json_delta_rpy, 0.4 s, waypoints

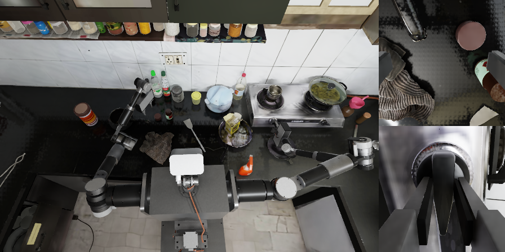R 521 -624 121, 93 -2 -37, 36 -11 93, 14. L 640 280 184, 0 0 -100, 86 -51 0, 67. Camera -177 -12 1358, 50 0 -87, -3 -100 -2

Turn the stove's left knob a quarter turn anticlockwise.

{"right": {"position": {"x": 0.7, "y": 1.6, "z": 1.1}, "rotation": {"roll": -34.9, "pitch": 6.0, "yaw": 12.9}, "grip": 0.11}, "left": {"position": {"x": 0.1, "y": 0.0, "z": 0.2}, "rotation": {"roll": -0.1, "pitch": 0.0, "yaw": 0.1}, "grip": 0.80}}
